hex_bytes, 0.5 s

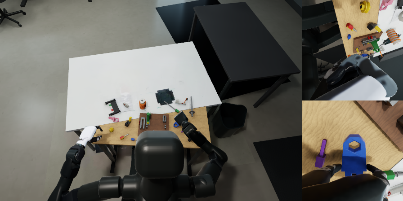R 223 1228 568, 21 97 16, -64 1 77, 47, tips -22 98 166, -25 164 181, -27 98 112, -47 103 114, -64 103 107. L -315 1079 416, 73 67 16, 5 -29 96, 25, tips 47 110 158, 49 160 162, 42 111 103, 62 113 95, 77 117 89. Camera 1272, 0 85 52, 100 0 0

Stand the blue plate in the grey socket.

8778B96427BABA7A62FFF800800800800800800800800800800800800800800800800800800800800800946800800800800800800800800800800800800800800800
